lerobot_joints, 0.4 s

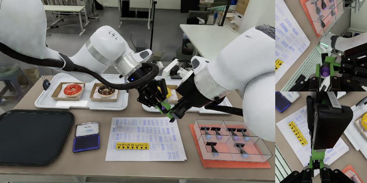R joints 67 -46 -29 -162 -24 146 3, 309 -123 176, 25 38 -89, 83 -55 0, 15. L joints -24 7 -16 -117 -59 112 17, 326 -100 185, -49 -66 -57, -17 -57 81, 23. Camera -65 3 573, 78 -1 -63, 1 -100 3
{"right_j1.pos": 66.9, "right_j2.pos": -45.8, "right_j3.pos": -29.3, "right_j4.pos": -162.1, "right_j5.pos": -24.1, "right_j6.pos": 145.9, "right_j7.pos": 2.8, "right_grip.pos": 17, "left_j1.pos": -23.8, "left_j2.pos": 7.2, "left_j3.pos": -15.5, "left_j4.pos": -116.8, "left_j5.pos": -59.3, "left_j6.pos": 111.8, "left_j7.pos": 17.4, "left_grip.pos": 26}

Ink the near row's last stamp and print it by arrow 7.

{"right_j1.pos": 67.0, "right_j2.pos": -50.6, "right_j3.pos": -28.6, "right_j4.pos": -160.9, "right_j5.pos": -23.9, "right_j6.pos": 139.7, "right_j7.pos": 4.5, "right_grip.pos": 34, "left_j1.pos": -23.9, "left_j2.pos": 6.3, "left_j3.pos": -15.3, "left_j4.pos": -117.7, "left_j5.pos": -58.7, "left_j6.pos": 112.3, "left_j7.pos": 17.0, "left_grip.pos": 0}
